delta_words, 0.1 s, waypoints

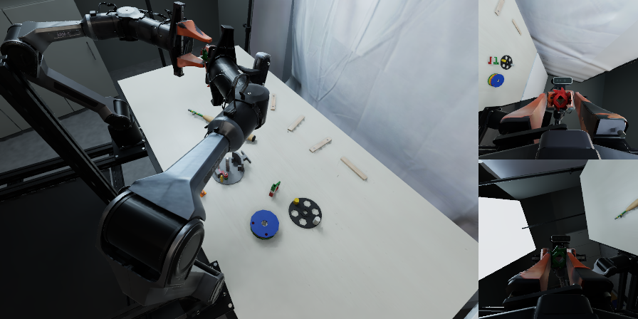R -61 286 517, -38 10 92, -19 96 -18, 24. L -81 287 542, 88 8 -46, 17 -97 16, 46. Camera 688, 1 79 61, 100 -1 0

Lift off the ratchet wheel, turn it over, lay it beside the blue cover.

R right 5 up 1 near 12 tipaway 0 close 24 L left 20 up 2 away 18 ccw 2 open 1
